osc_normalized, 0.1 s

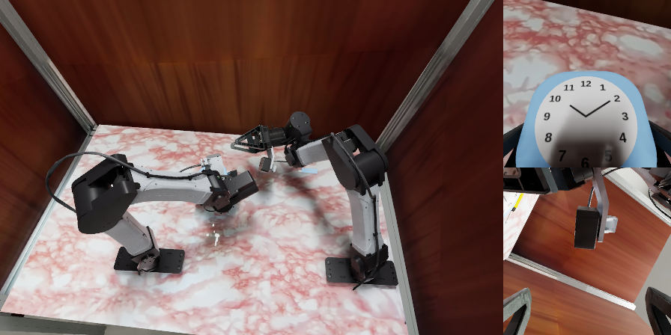R 303 65 209, -31 95 7, -48 -22 85, 98. L 245 142 91, 72 29 -64, 35 -94 -3, 94. Camera -190 -4 849, 54 3 -84, 5 -100 0

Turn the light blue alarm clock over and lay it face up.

[0.000, 0.001, 0.003, 0.000, 0.000, 0.000, -1.00, -0.011, -0.017, -0.052, 0.010, -0.026, -0.020, -0.77]
